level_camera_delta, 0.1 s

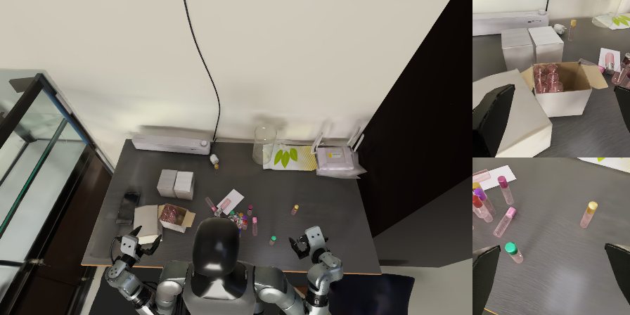R 248 904 275, -30 58 76, 93 1 36, 82. L -309 923 289, 39 25 89, 92 -4 -39, 82. Camera 1103, 1 83 56, 100 -1 0

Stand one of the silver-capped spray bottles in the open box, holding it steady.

R497501504500498501500
